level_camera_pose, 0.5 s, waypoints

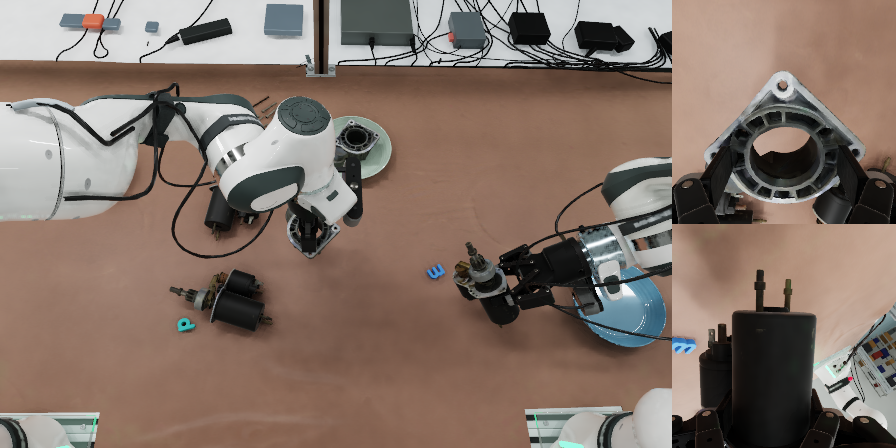R 320 820 288, -85 48 -21, -4 -46 -89, 62. L -30 810 410, 0 100 3, 2 3 -100, 80. Camera 951, 3 89 46, 100 -3 0
R580705322415548479496454411062 L492703352500600503502503400080

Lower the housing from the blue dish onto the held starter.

R578689321412542479499455411022 L492694351500600500502500400066
